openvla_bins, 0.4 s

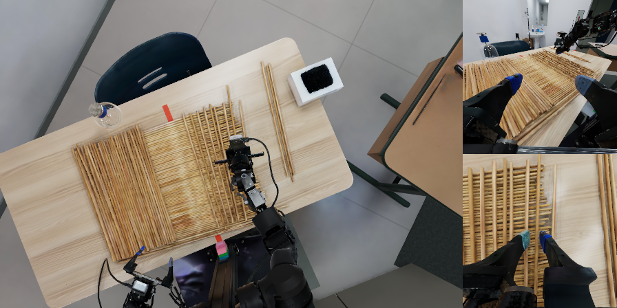R 17 -37 1316, -12 -59 80, 98 -18 1, 14. L -242 325 1208, 36 -93 1, 93 36 -4, 91. Camera 1356, 0 -4 -100

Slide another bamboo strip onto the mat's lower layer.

127 128 134 128 128 128 37 128 128 128 128 128 128 255
